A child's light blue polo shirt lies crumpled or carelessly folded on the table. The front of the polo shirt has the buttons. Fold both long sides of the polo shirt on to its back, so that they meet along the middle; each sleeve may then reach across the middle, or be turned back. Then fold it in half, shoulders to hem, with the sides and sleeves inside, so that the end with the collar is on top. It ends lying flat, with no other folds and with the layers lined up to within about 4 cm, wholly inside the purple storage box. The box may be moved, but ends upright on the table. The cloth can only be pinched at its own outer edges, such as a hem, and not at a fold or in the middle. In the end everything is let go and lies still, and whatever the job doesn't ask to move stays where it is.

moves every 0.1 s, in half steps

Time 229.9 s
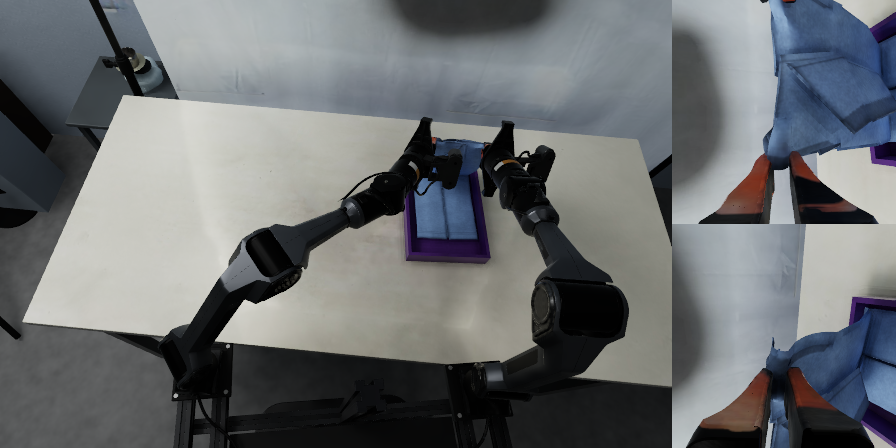C563 R588684393508552585494585448012 L556683396548540578496590456011

R501524447506500499490 L501524438498500498490
R501526449506500499490 L498524443
R502526461506502499490 L496526454496498499490
R502524471 L495522466
R504520481 L495520477498496500490
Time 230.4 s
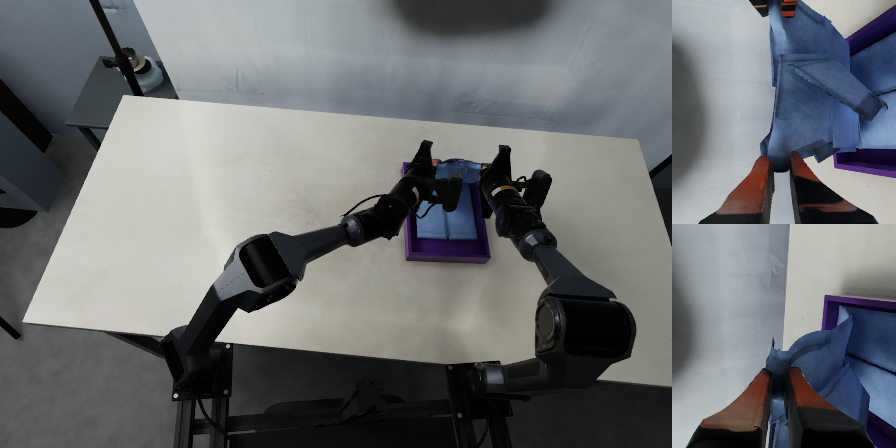C563 R587690384508551586495586450012 L557689386550542576496588453011

R505516485 L494516483498496500490
R503512487 L493512487
R504510489504500501490 L493510487
R502510489 L493508487
R502510489 L493508487500496500490
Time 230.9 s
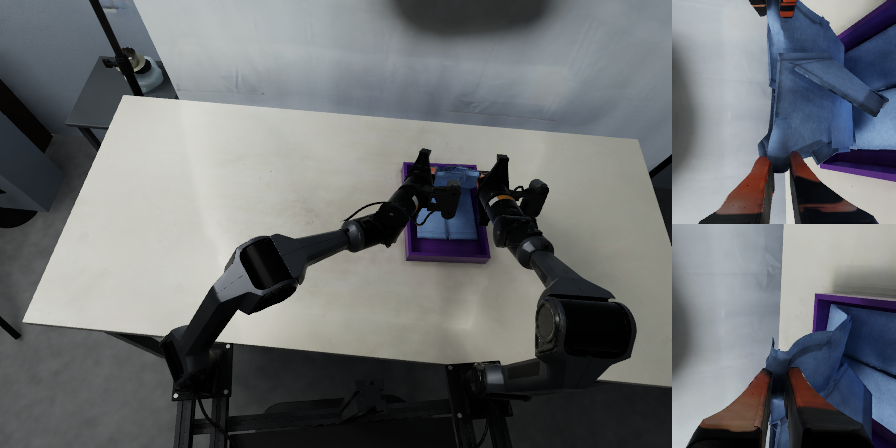C563 R587693382507549587494587451012 L557693384550544575496587452011

R504510489 L494506489
R505506493 L492502492
R505502495 L493498495
R506498499 L493494497
R506498499 L493492497
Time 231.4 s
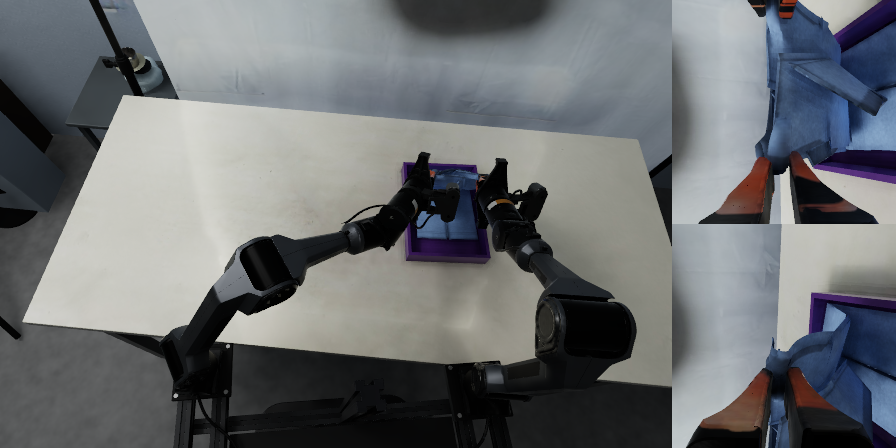C563 R587695381507549587495587451012 L557695383550544574496587451011

R506498499 L493494497
R506498499 L493494497
R506498499 L496494499
R506498499 L498496500
R503500497
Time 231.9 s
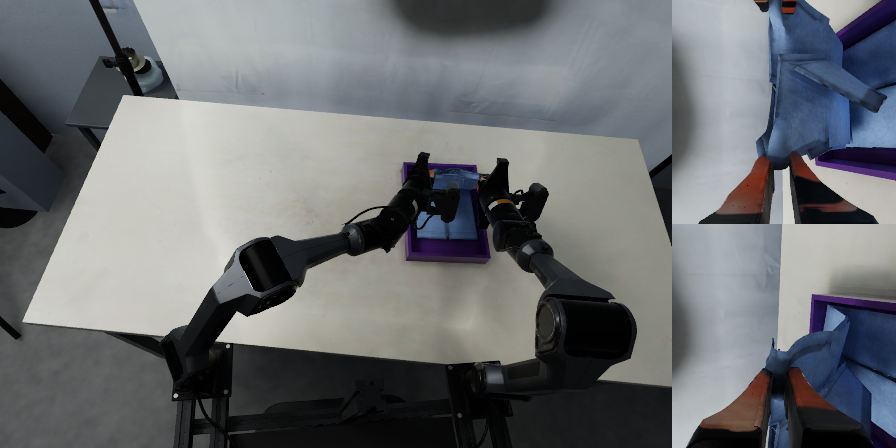C563 R587694381508549587494587451012 L556694383549544576497587452011

hold
hold
hold
hold
R487516495500500500509 L486516493498502500509
R473532488 L470532486
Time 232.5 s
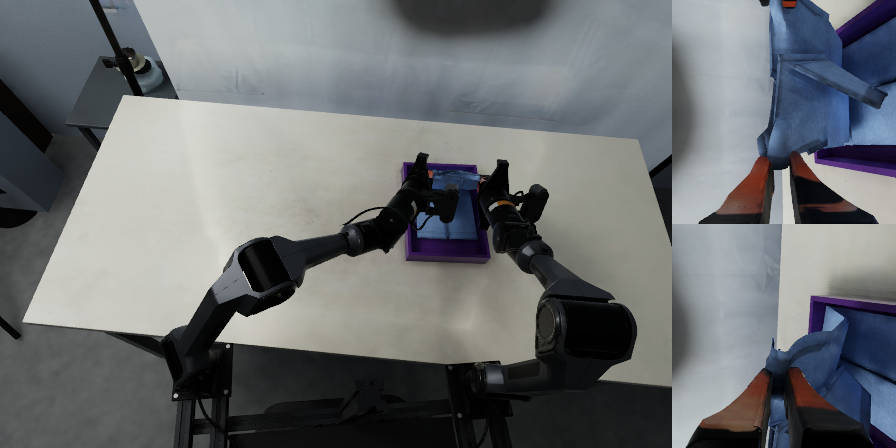C563 R587695380508549587495587452012 L556694382548544576497587452012

R475552479 L475552479488500501500
R480564476 L487562476479500498500
R488552482 L496544482484502500500
R496544480 L503540475485502499500
R499540478498502500500 L504538472487500499500
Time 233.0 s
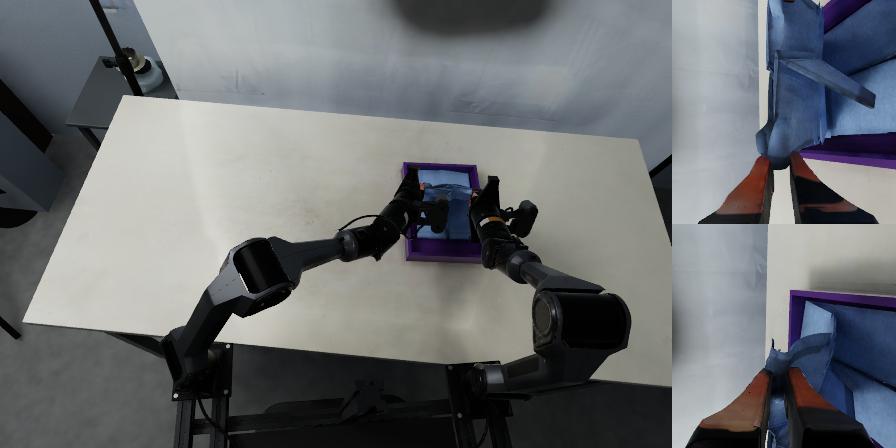C563 R585703375509547588495588453012 L552703378548550572495584446012

R503542475 L507538468487500499500
R500534482 L507530476489500498500
R499528484 L504530481491500498500
R499526484 L500530484492498500500
R499528484 L500532484492498500500
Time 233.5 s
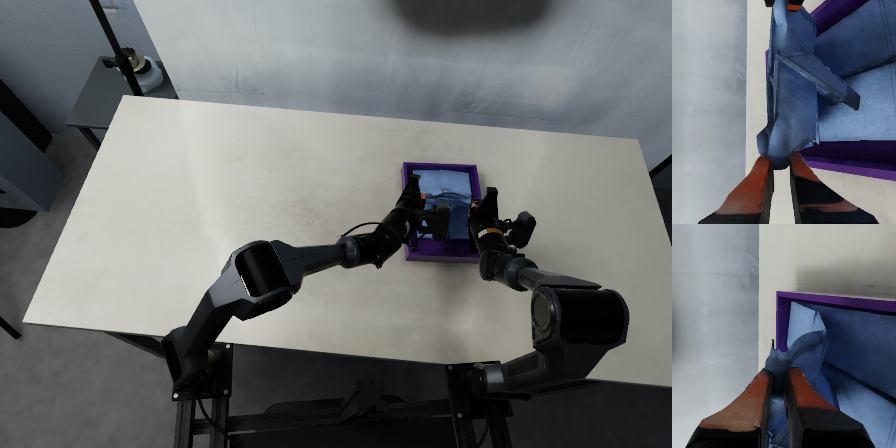C563 R585707371509547588495588453012 L554706373549552570496581442012

R499526484 L502530483492500502500
R499526486 L500530484492498502500
R501526485 L499532486492498502500
R501526485 L499534486492498502500
R501522487 L498530490494498501500
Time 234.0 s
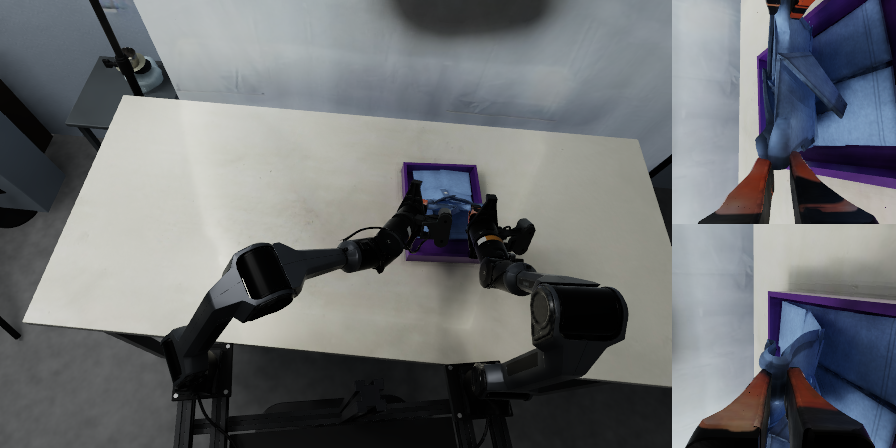C563 R585710369509547588495588453012 L554707371549553569496580441012

R500518492 L497528495494498501500
R499514496 L495524497
R500514498 L496522499
R500514498 L496522499
R500512498 L496520499
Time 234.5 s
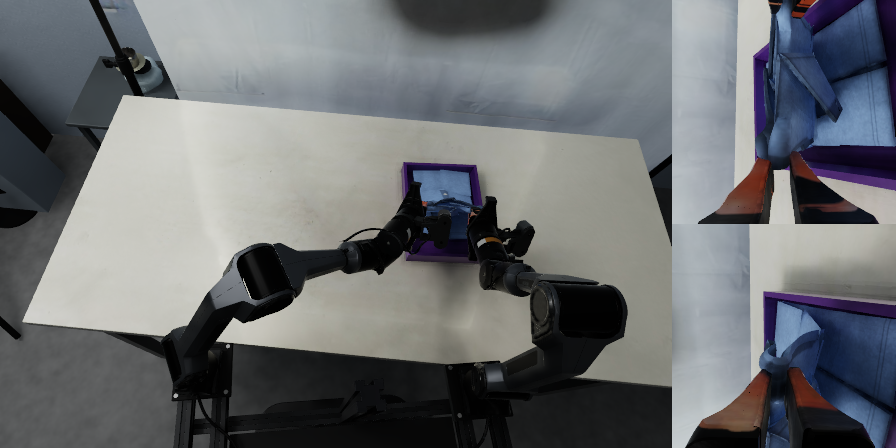C563 R586711368509548587495588453012 L554709370549554568496580440012

R500506498 L498518498
R500504498 L498512500
L498506500
hold
hold
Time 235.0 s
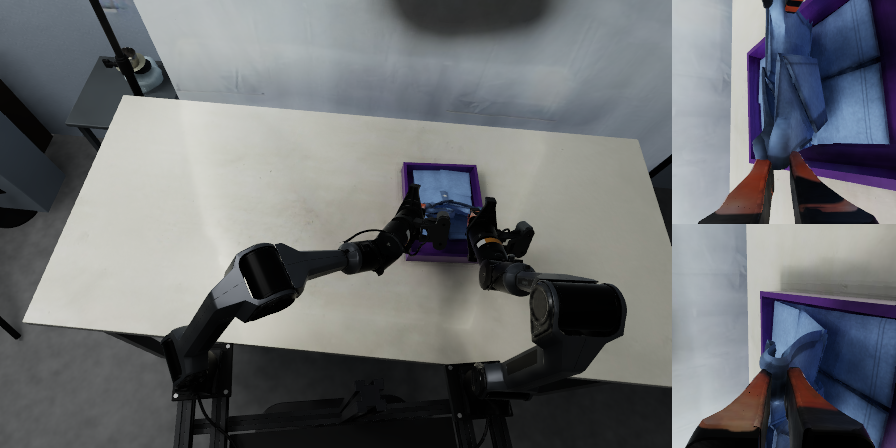C563 R585712368509548587495587452012 L554711370548555568496579439012

hold
hold
hold
R502514489 L504514489496500501500
R505530478 L505528478494500499500
R506536472498500500500 L508536470492500500500
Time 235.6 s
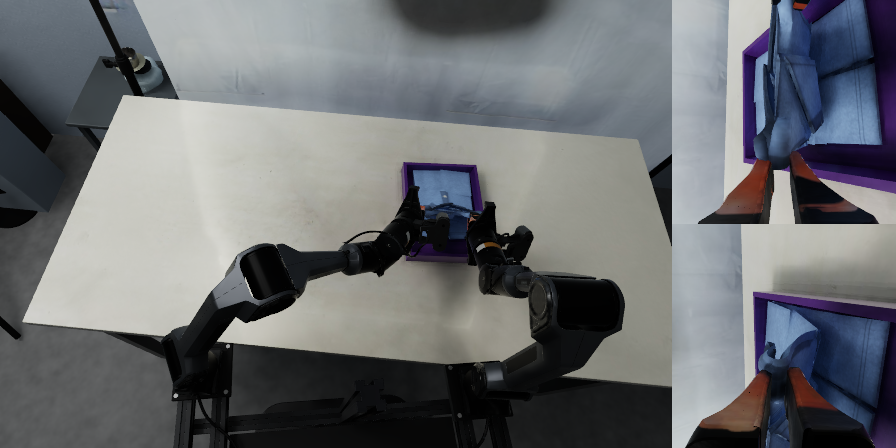C563 R586715366509549587495587451012 L554713369548557567497577437012

R507532474 L509538467492500500500
R504524481 L508530472494502501500
R504514489500500500500 L506516482
R502510491 L505512487496502501500
R502510491 L505512487
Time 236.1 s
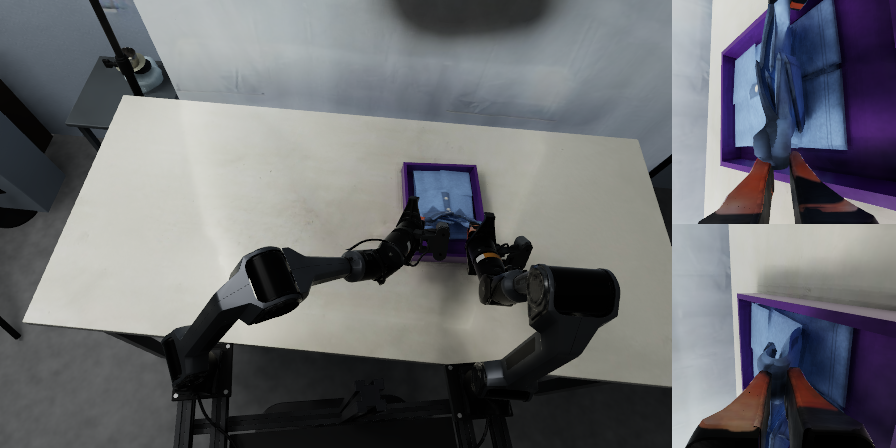C563 R587719362509550586494587450012 L555718365548560565497575433012

R501512487498500500500 L505512485496502501500
R501514487 L506516480
R501514487 L506516480494502501500
R502514489 L506516480
R503508493 L505512485
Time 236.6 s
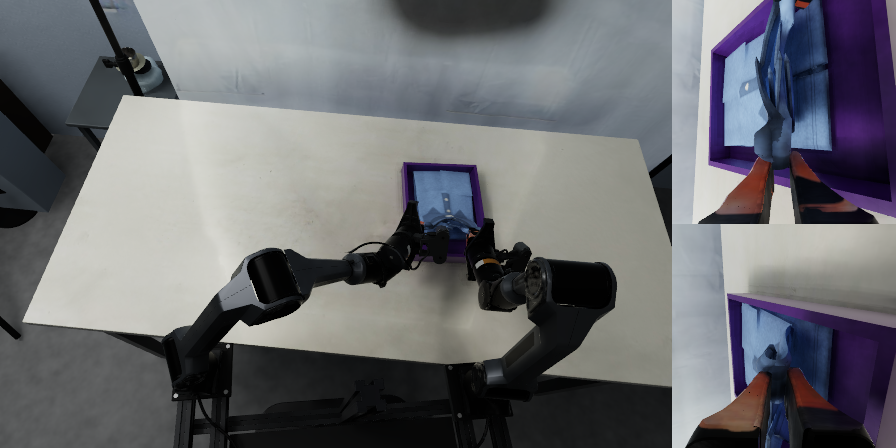C563 R587722360509551586494586450012 L554721363547562563498572431012

R501502496 L506508489
L506504490
L507502492
L507502492
L507502492
L505502495
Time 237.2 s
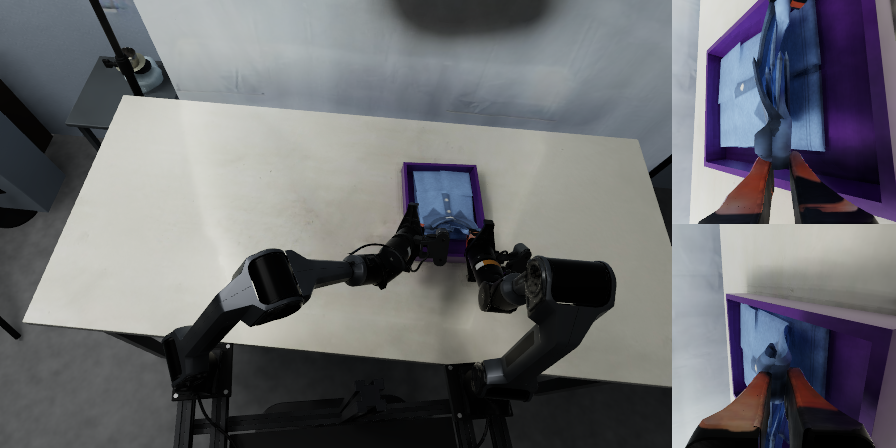C563 R587723359509551586494586450012 L555721362547562563497572431012

L503500497
L503498497
hold
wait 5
R501496496498502500525 L498496498500500500525
R500492492498500500525 L497492497500500500525
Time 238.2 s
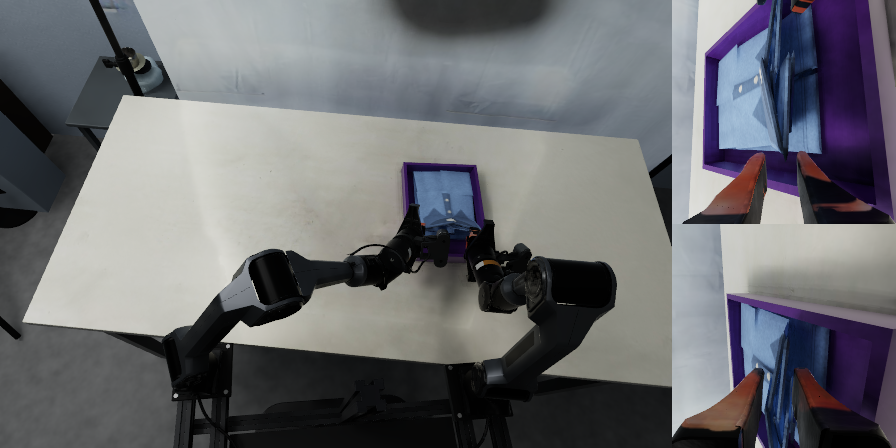C563 R587722359509551586494586450023 L555722361548562562496572431022

R499490488498500500514 L494490493500500500514
R499492484 L490488494
R499480484 L489484494
R499468488 L489482496
R498450490493496495500 L489468496
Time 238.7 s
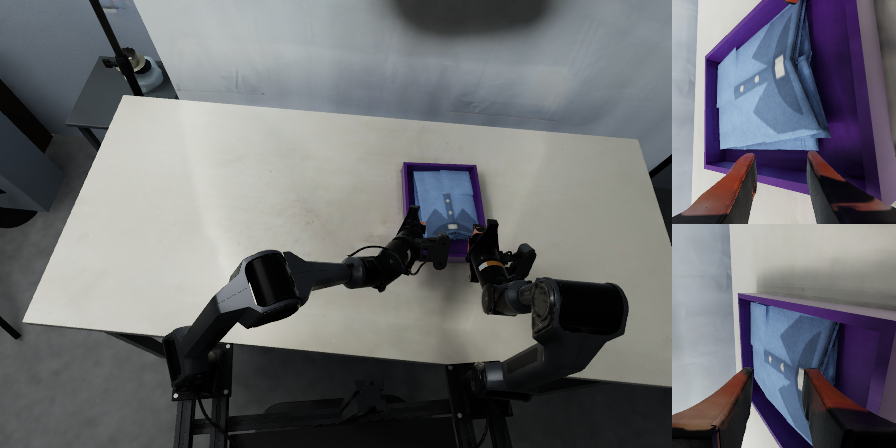C563 R587716357509550586494587450036 L555720359548562561495572431035

R496440491489492488500 L489456498
R493448497485484477500 L488440501500496498500
R490462502481478467500 L487430505500492498500
R489474505478472464500 L481428516497484495500
R487480505478470464500 L476428530494476491500
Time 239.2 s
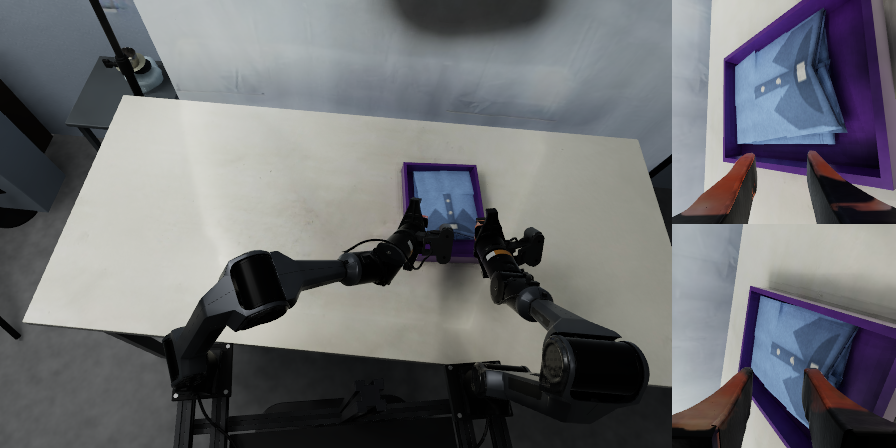C563 R586708356508557582515580442036 L554710359547563562498571430035

R485482505478468466500 L467436538489468488500
R485484505478466464500 L462444543485464489500
R484482503478466464500 L458454544483464487500
R484482501480464463500 L456462542481464488500
R484480500480464465500 L457468538479464488500
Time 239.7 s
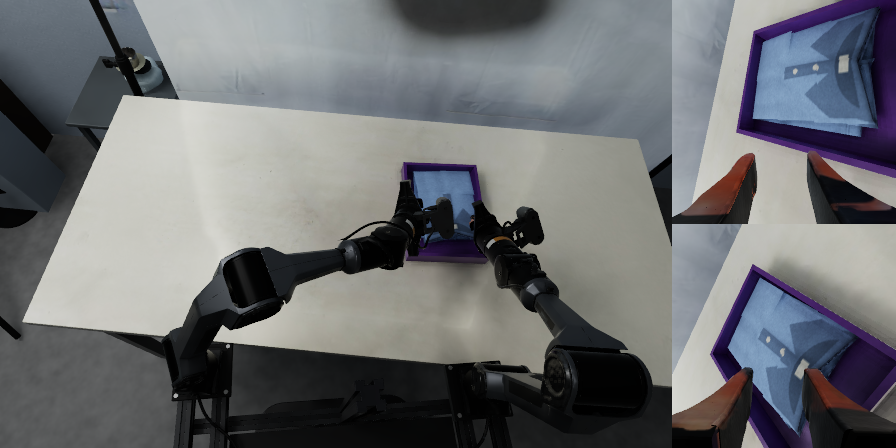C563 R584705357505567574545565438036 L549702365539566565518563425035

R483480498480462465500 L460470531477466487500
R483476496481462467500 L464472524475468487500
R482474492481462469500 L465476520475470487500
R481474490481462471500 L468478515473472488500
R481472488481460471500 L472480510470474486500
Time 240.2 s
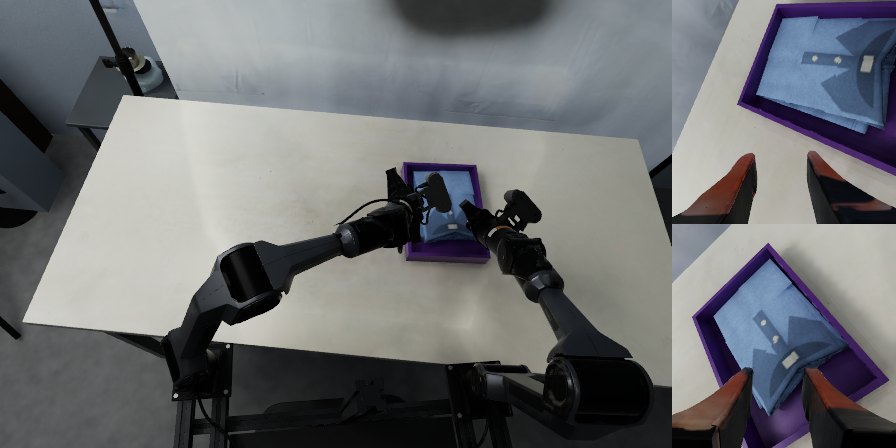C563 R582701356503575566573544447036 L544697368532573560539547421035

R481470486481460471500 L476480503468476486500
R480468482482460473500 L481482498468478484500
R481468480482458473500 L486482491466482485500
R483468477482458473500 L489482486466484485500
R480466476482456475500 L494478481466488485500
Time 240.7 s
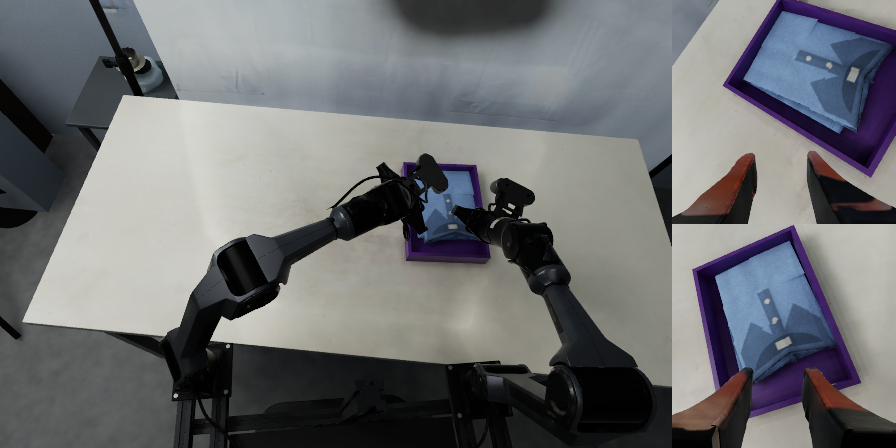C563 R579696353501582557590525463036 L542693366533581549552527419035

R480464474483456477500 L497476478464490483500
R481462471483456477500 L502472473464494483500
R481462467483456479500 L505470468463496481500
R483468471486464483500 L503482477475498489500
R485474477489472488500 L500494490487500495500
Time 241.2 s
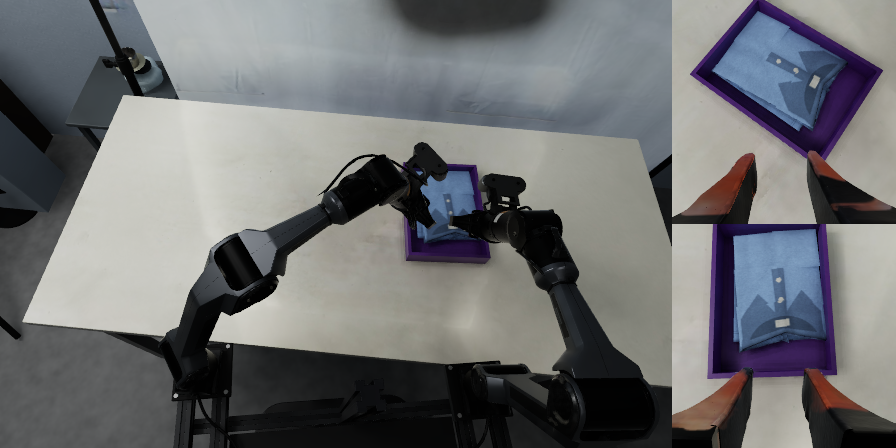C563 R577690348499588548599506489036 L544687360541585532557502418035

R487480480492478492500 L496500499494500499500
R488480484492482493500 L495502505
R488478484492482493500 L493502506
R489480486495486495500 L493502506
R490486490498490498500 L495502505
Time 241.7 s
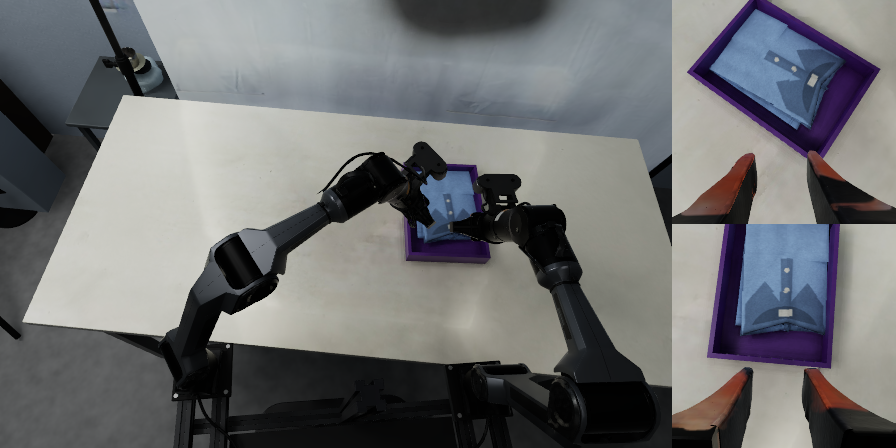C563 R576687345499590543600501502036 L543687360542586530557501418035

R492490493498494500500 L497502503
R493490497
R493492497
R493492497
R493494497
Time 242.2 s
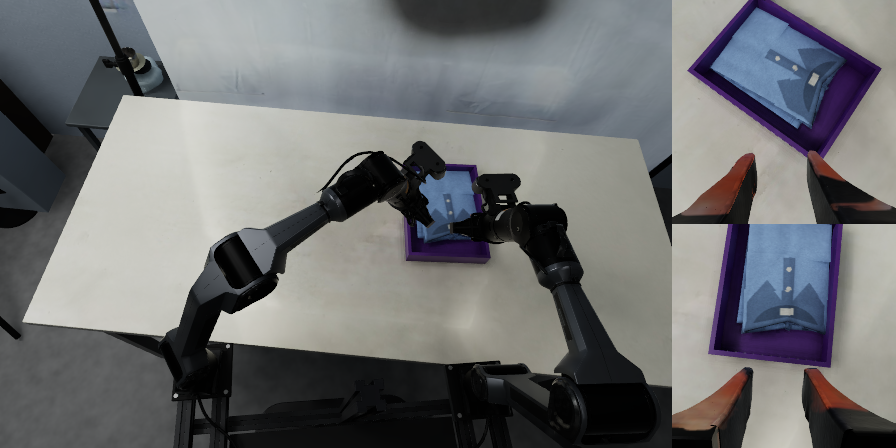C563 R576687344498590543600500503036 L543687360541586530558500418035

R496496499
R498496498
hold
hold
hold
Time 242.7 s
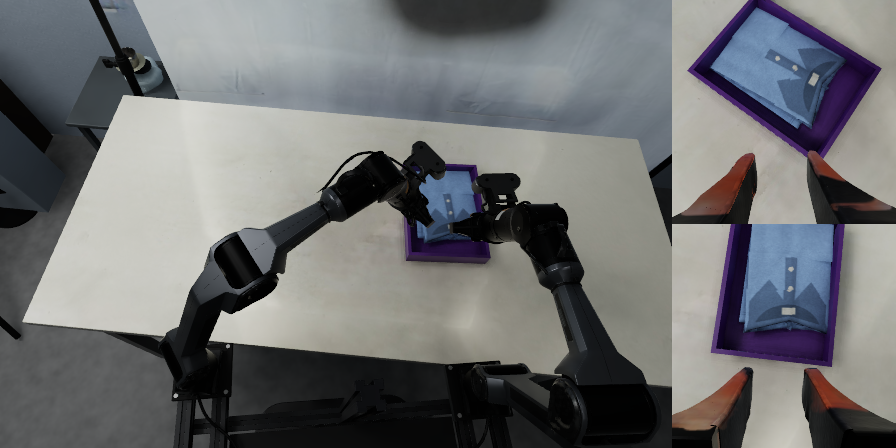C563 R575686344498591542600501504036 L543687360541586530558500418035

hold
hold
hold
hold
hold
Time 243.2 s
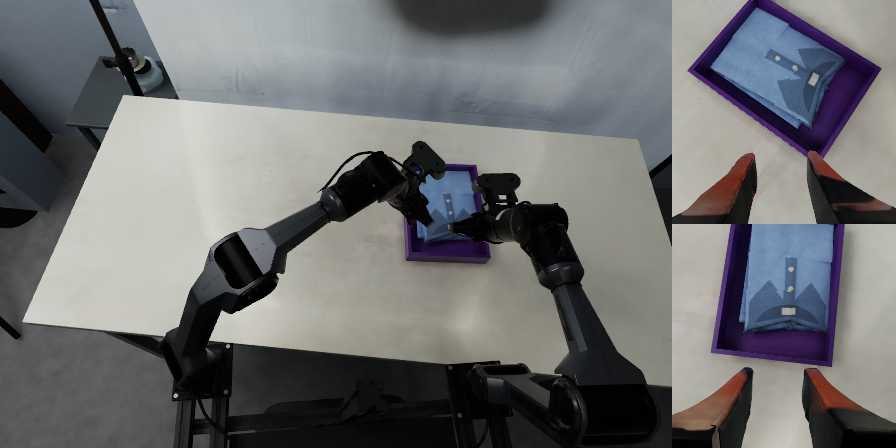C563 R575686344498591542600501504036 L543687360541586530558500418035

hold
hold
hold
hold
hold
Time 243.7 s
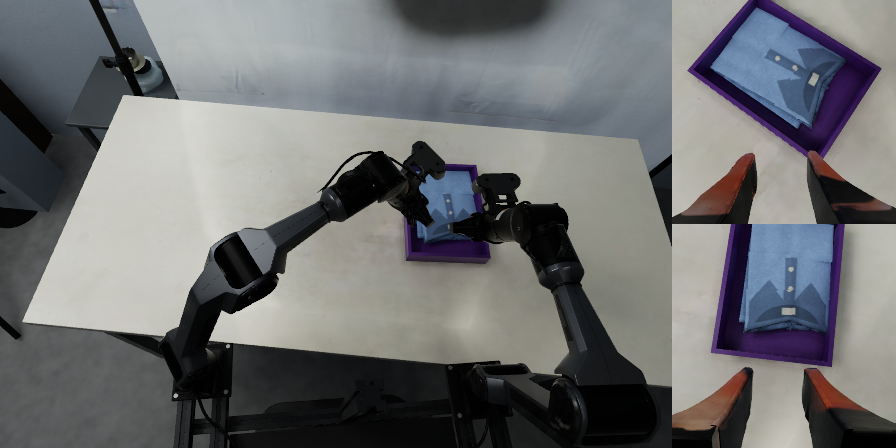C563 R575686344498591542600501504036 L543687360541586530558500418035

done
